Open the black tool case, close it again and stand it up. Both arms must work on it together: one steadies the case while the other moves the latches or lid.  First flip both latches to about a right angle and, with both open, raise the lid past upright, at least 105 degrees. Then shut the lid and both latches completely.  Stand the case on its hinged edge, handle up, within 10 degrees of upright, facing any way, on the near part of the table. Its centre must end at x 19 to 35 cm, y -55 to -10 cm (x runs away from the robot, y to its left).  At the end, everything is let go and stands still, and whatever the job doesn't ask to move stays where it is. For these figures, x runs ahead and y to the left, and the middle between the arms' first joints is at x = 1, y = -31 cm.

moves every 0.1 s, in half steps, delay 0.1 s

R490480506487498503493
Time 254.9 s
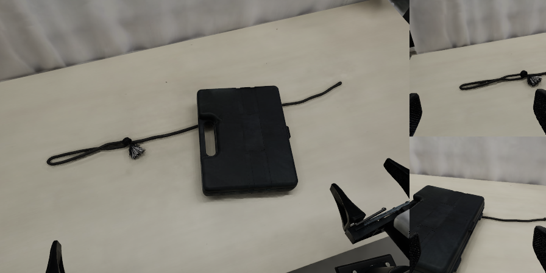C562 R571616293464523590591490539100 L433615262481523595598508517100

R481462510474496506493
R452432538451498507482
R425414564434500509486
R399430587433506506481
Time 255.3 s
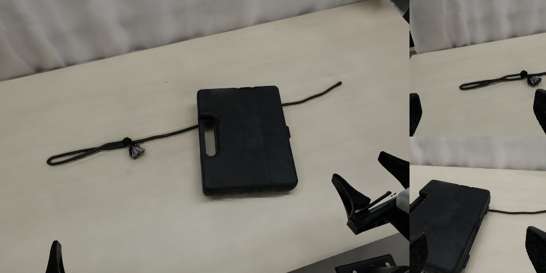C562 R567610297462539584591499542084 L433615262481523595598508517100

R388454598438512502488
R383492600449516492484
R379514594456516487490
R375536583464516487486
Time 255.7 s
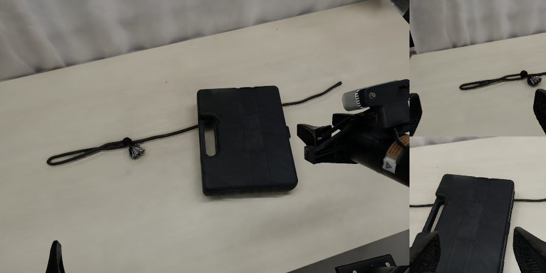C562 R548603312465566567593513535062 L433615262481523595598508517100

R375552577468518486491
R377568567475520486488
R379580557478520482492
R384594544482520481488
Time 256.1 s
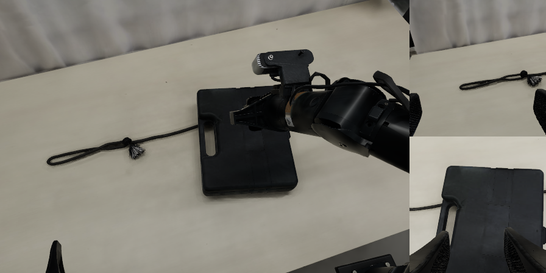C562 R526613325477581555597511524046 L433615262481523595598508517100

R388600537486520482492
R401602526490518483490
R413602518494516484494
R440576510497512487495
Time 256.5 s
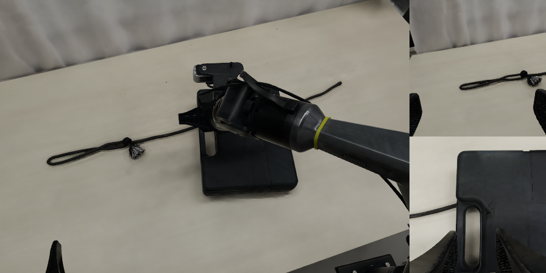C562 R508631330490587548599504513032 L433615262481523595598508517100

R459552507500510490500
R482522506501506494500
R493504504
R501496504
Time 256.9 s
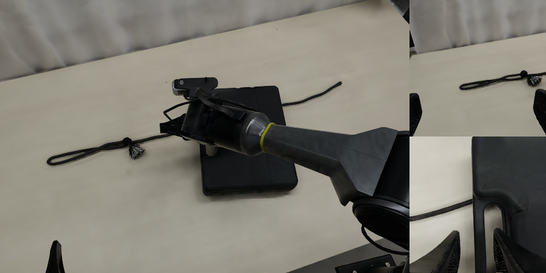C562 R501641331496588547600500509029 L433615262481523595598508517100

R501492504
R501494504
R501494504
R501494504
R501494504
R501494504
R501496502
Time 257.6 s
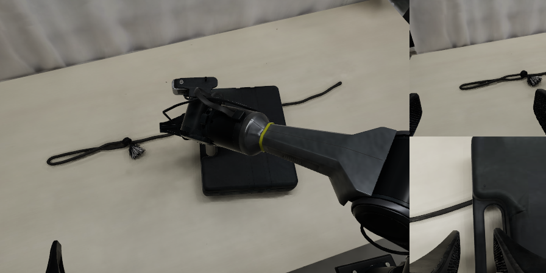C562 R501640331496588547600500509029 L433615262481523595598508517100

hold
hold
hold
R498510500
R498518500
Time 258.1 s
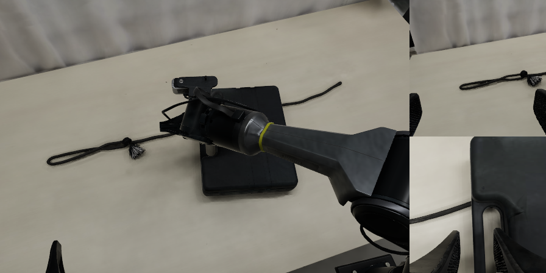C562 R501640332497588548600499509029 L433615262481523595598508517100

R496540499
R498558500
R498570500
R499572498500496500500
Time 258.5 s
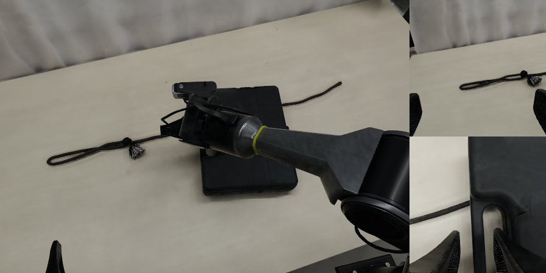C562 R501646332498588548600498507029 L433615262481523595598508517100

R499554498
R499538498
R499520498500498502492
R499512498500498502492
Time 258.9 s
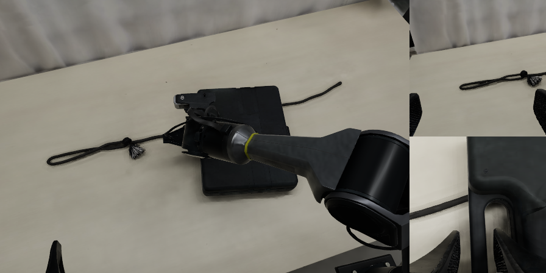C562 R501653332498588548600497508029 L433615262481523595598508517100

R501508496
R501508496
R501508496
R501508496
R501508496498498500479
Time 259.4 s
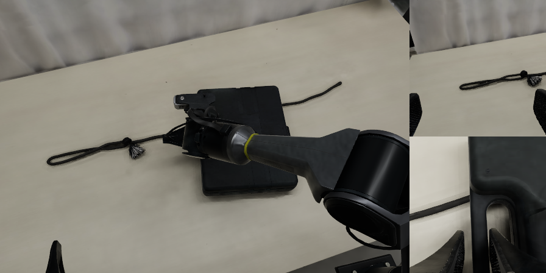C562 R501654332498587549600498508021 L433615262481523595598508517100

R501508496498498500479
R501506496498498501487
R501506496498498501487
R501506496498498501487
R501508496
R501508496
R501506496
R499506496
R499508494
R499506494
R501506496
R501506496
R501506496
R501508496
R501506496
R499506496
R499506494
R499492498501498504490
R498478501504498507490
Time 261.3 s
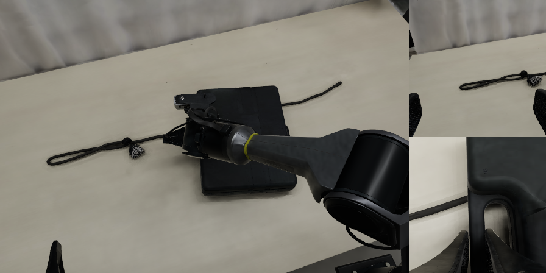C562 R501654332498587549600498508014 L433615262481523595598508517100

R492462498512492511490
R488446497517488516490
R483446494515478514490
R478452489514470512490
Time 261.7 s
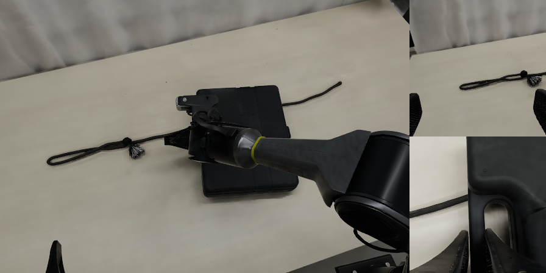C562 R501652331493586551599502511014 L433615262481523595598508517100

R477464486511462507490
R478470482509458504490
R481478485506458501490
R483482486504460499490
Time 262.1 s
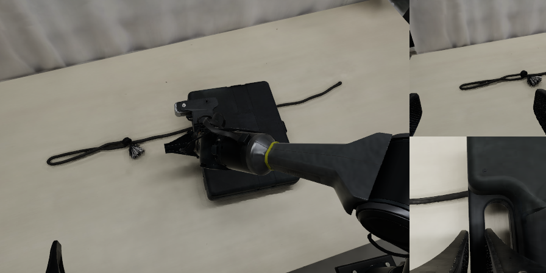C562 R499651328482585550596505526014 L433615262481523595598508517100

R487498493498474493490
R495514503495488486490
R500512510495498488490
R501508513496502491490
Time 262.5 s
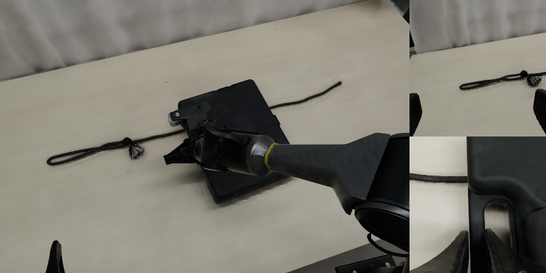C562 R497653325480587545592501538014 L433615262481523595598508517100

R504504509497502495490 L506482508491506504500
R504504507 L511464513480510507500
R507504506499500496515 L526430545461524515489
R507504506499500496515 L536408574449536523489
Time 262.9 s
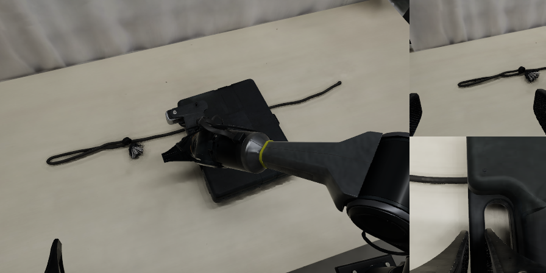C562 R497654326482588544593500537015 L434612264484530594599511513097

R509482506501490496514 L544416607444544526487
R509456506500482498500 L548436625447546524492
R542422506499462498508 L556470633450548519490
R575400506498448493507 L560490636455548514494
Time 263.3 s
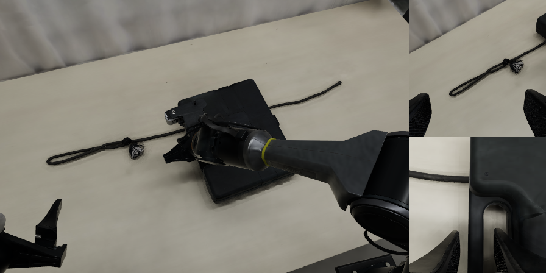C562 R498651326481588543589498545031 L440599281498556583595526485081

R619416502496440491509 L562514634460548513492
R646444498494442490506 L567530633463548510494
R662482494492444492509 L570548626465546508492
R662502492493448496507 L572560618468546507495
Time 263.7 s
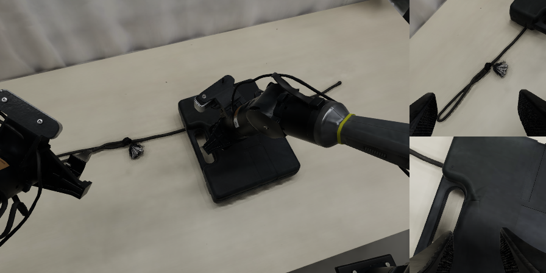C562 R516637327472590533571496570042 L449603304512575565585526454070

R636518492497446503510 L575574608470546505493
R611528492502446511507 L577584601472544504495
R563522495505456512505 L577596589475544500493
R528514494505468512500 L577602580476544498495
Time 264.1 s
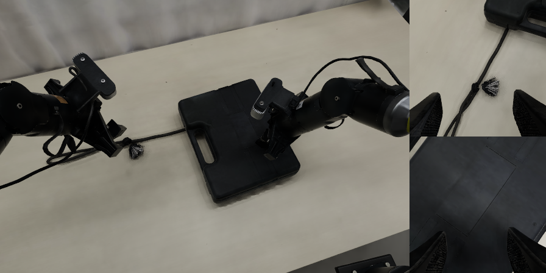C562 R539640327463590521548499588053 L459616323522586546570519431062

R505504495504484507500 L579610566478544497493
R501502494501492504500 L579614558478542497500
R503504497 L576612543481540495495
R503504497 L571608531483536494500
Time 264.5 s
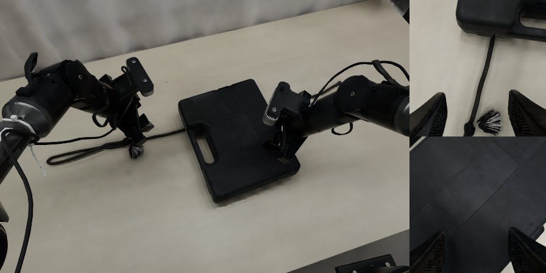C562 R540641327457588520537497593055 L470636335531591528552508415054

R503502497 L555580517487528495500
R503502497 L543554510491520496500
R503504497 L528522503495512495500
R503504497 L519504498497506495500
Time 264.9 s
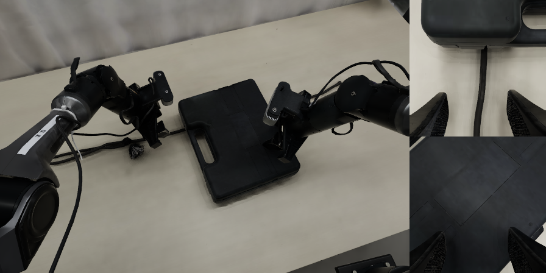C562 R540641327457588520537497593055 L477651338536592518540502408052

R503502497 L515496497
R503502497 L513494499
R503504497 L513494499
R503504497 L513494499
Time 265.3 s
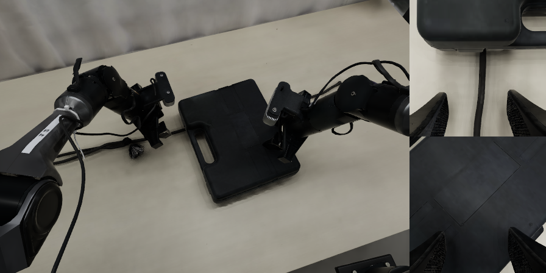C562 R540641327457588520537497593055 L478651339536592517539502408052

R503504497 L511494497
R503504497 L511496497
R503504497 L511496497
R503502497 L511496497
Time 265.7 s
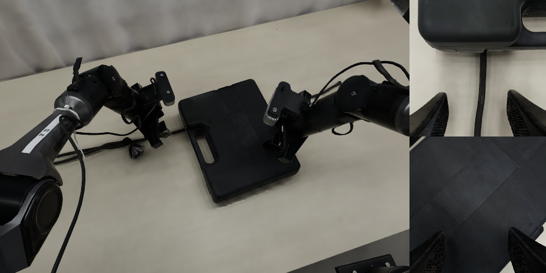C562 R540641327457588520537497593055 L478651339536592517539502408052

L511496497
L511496497
L511496497
L509496498
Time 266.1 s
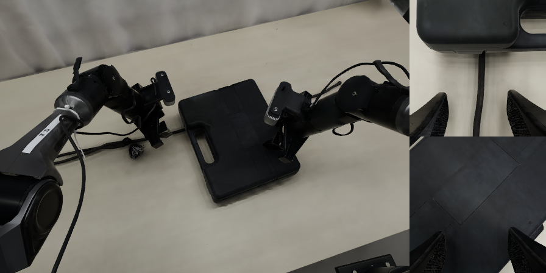C562 R541641327457588520538498592055 L478651338537591517539501408052

L504498499
hold
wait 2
R498504500 L505508505502500490500
R498506500 L507516512505500481500
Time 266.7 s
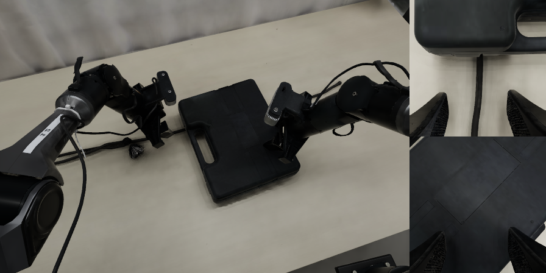C562 R541641327457588519538498592055 L479651338538591516539501408052

R496512499 L511528521512502460500
R494518499500502500500 L512540528516500442500
R492520498 L511536529517498436500
R491520502 L512528526517498436500
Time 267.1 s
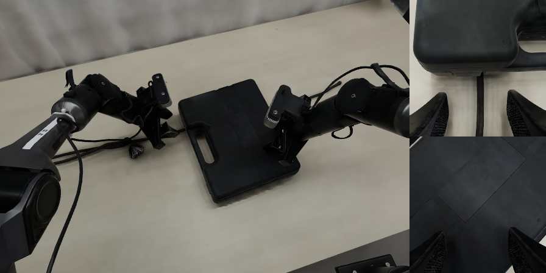C562 R541643326456588518538500592055 L482654340555581518536497407052

R491514504 L513512515514498452500
R491510504 L511502505508500465500
R493506502 L507500498503500480500
R495504503 L503500495500500490500
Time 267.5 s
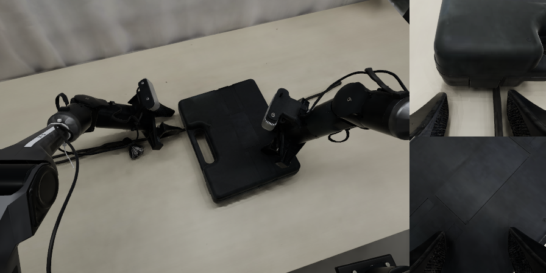C562 R540645326456588518539501592055 L484658345575560527537495407052

R495502503 L500502492
R495502503 L498504491
R497500503 L498506491
R495500503 L498504491
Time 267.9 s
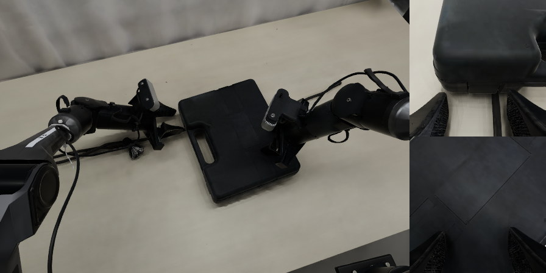C562 R540645325456588518539501592055 L485657345577557528537495407052

R495500503 L498504491
R497502503 L498504491
R497502503 L498504491
R495502503 L498504493
R497500505 L498502493
R497500505
R497500505
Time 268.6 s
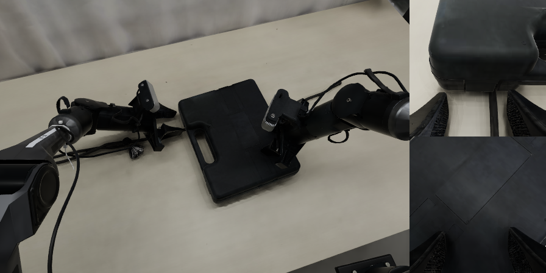C562 R540646325456588518539501592055 L485658344578557527537494407052

R497500505
R495500505
R495510503 L502498500
R498520500500500498500 L507496504501500496500
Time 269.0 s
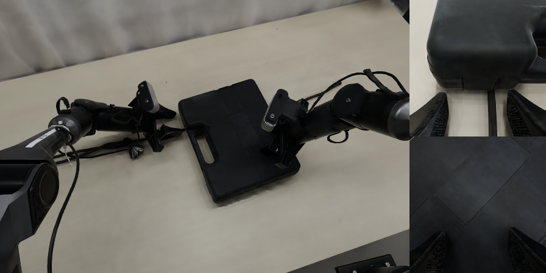C562 R540646326457588518539500592055 L485658344578557527537493407052

R502530490495498497500 L511496505
R504532482491498496500 L513498507501500494500
R505532481491498496500 L511500507
R505532479491498496500 L513500507503502497500
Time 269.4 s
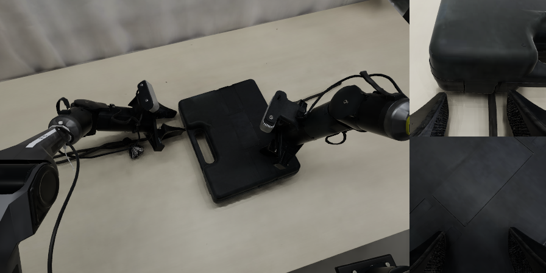C562 R540647326457588519539500592055 L485658344579555527537492408052

R505532479491498496500 L513498507
R505532479491498496500 L513498507505502497500
R505530479491498496500 L513498507503502497468
R505530479491498496500 L511498505502502499468
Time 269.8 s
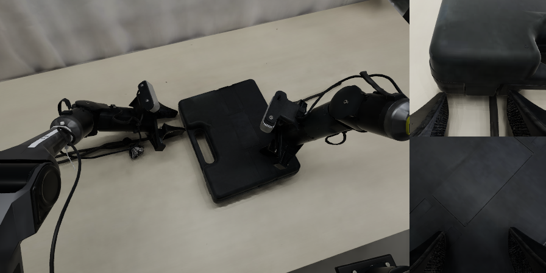C562 R540647326457588519539500592055 L486658345580554528537492408045

R502516492497500497500 L509498504502502499482
R497500503502500500500 L509498504502502500489
L509498504502502500489
L509498504502502500489
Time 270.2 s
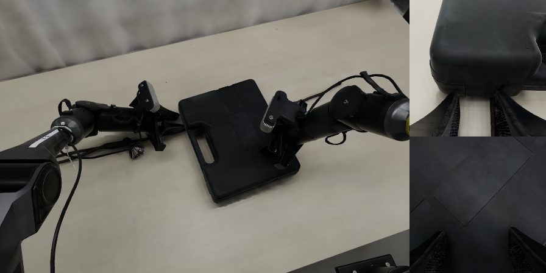C562 R540647326456588519539500592055 L486658345580554528537492408032

R500504502 L509498504
R500504502 L509498504
L509498504
R500504500 L509498504
R500504500 L507498504
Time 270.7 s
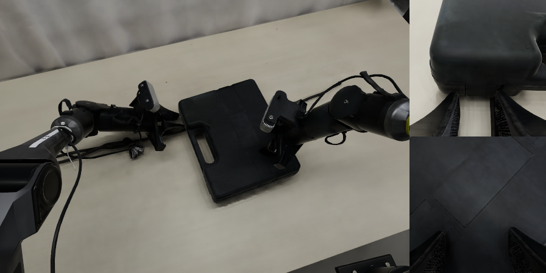C562 R540647326456588519539500592055 L486658345580553528537492408032

R500504500 L508498502
R500504500 L508498502
L508498502
L508498500
L506498499
L506498501
L506498501
L508498500
L508498500
L506498499
R502512492496500499500 L502498499499500506490
R504520482493498496500 L498498500497500514490
R508530477489498495500 L497498497491500529490
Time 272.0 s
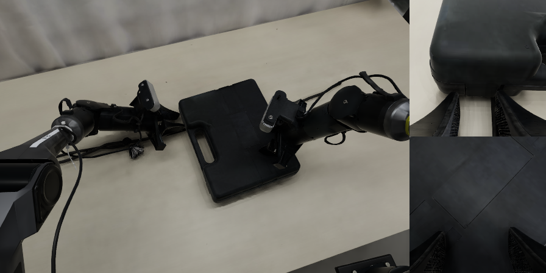C562 R539647326456588519539499592055 L486658345580554527537492407032

R509538469485496494500 L495498497485498544490
R509538469485496494500 L495496497482498551490
R509536469485496494500 L495496495481498553490
R509534469487496495500 L495496495481498553490
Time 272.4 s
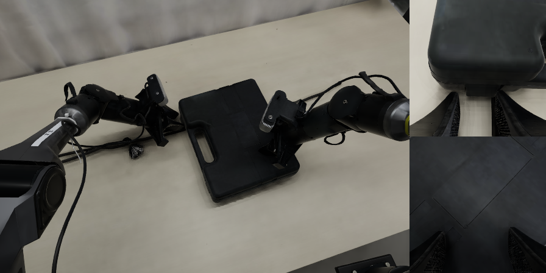C562 R539647326456588519539499592055 L485657345566572522539493408032

R509534469487496495500 L496496493481498553490
R509536469487496495500 L496496493482498551490
R509536471487496495500 L495496495482498547490
R509534471487496493500 L497496495487500536490
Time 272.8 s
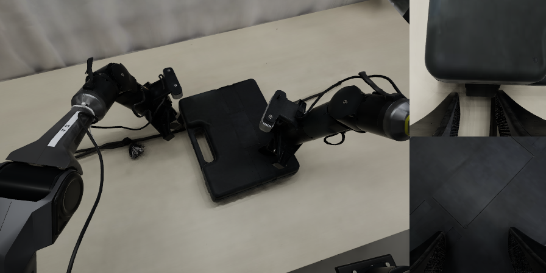C562 R539647326456588519540500592055 L484656345543589514541495409032

R511534472487496493500 L499498494490500526490
R511536472487496495500 L501500494494500515490
R509536469487496495500 L501500496496500507490
R509534469487496495500 L501502496498502501519
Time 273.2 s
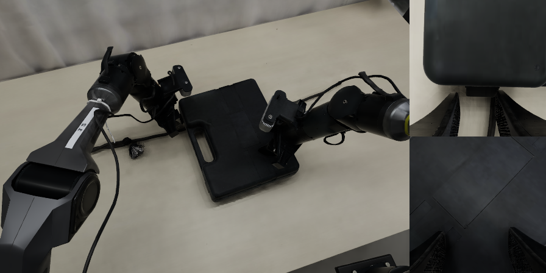C562 R539647326456588519540500592055 L484656345531595510542496409032

R511534472487494493500 L503502497500502502519
R511534472487496493500 L501502496500502502513
R509534471487496495500
R509536469487496495500 L495502503
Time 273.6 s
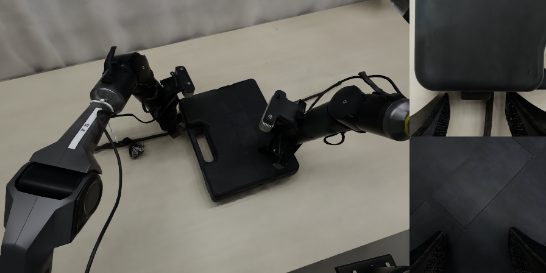C562 R539647326456588519540500592055 L485656344530595508541495409049

R509536469487496495500 L493500502
R511534472487496493500 L487502501506494491500
R511534472487496493500 L482506498511490480500
R511534472487496493500 L480508499522482458500
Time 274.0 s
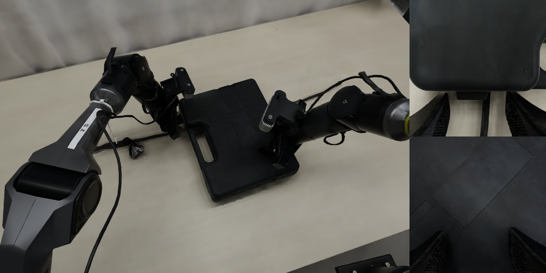C562 R539647326456588519540500592055 L485656343531595508541494409050

R509536469487496495500 L478512497529476439500
R509536469487496495500 L487514503532474434500
R509534471487496495500 L500512510534472436500
R511534472487496493500 L507506514528476453500
